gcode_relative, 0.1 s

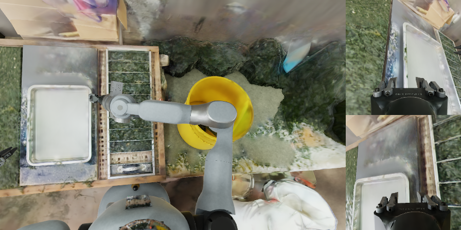R 556 198 248, 49 50 -71, 15 -85 -50, 44. L 331 539 168, 77 -48 -42, -18 -79 59, 44. Camera 134 13 1106, 35 -21 -91, -8 -98 19

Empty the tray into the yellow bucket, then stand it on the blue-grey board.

M2
